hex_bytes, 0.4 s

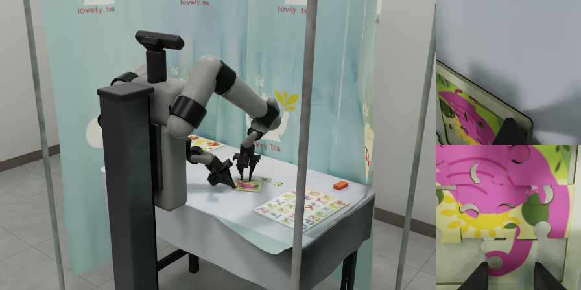R 111 808 1834, -3 99 -10, -98 -1 21, 27. L 60 809 1762, 66 74 -7, -74 67 11, 0. Camera 822, 0 34 94, 100 0 0

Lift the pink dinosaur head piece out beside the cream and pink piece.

7D07F86FD7E5811838C168008008008007F97F8FFF
